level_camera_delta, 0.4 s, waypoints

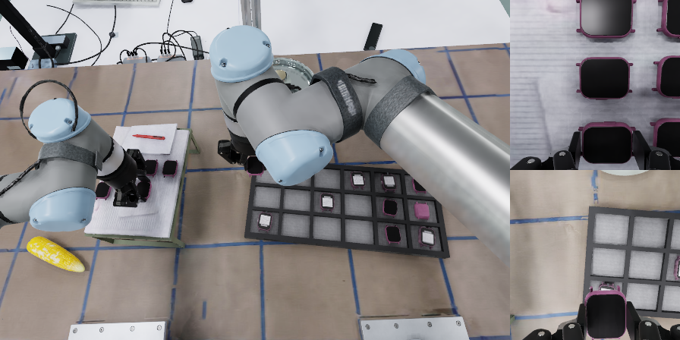R -28 555 262, 1 100 0, 100 -1 -1, 38. L -317 650 243, 0 100 0, 5 0 100, 51. Camera 813, -5 91 41, 100 5 0

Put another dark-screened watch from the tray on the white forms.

R500500500500500500481 L500508499500500500515
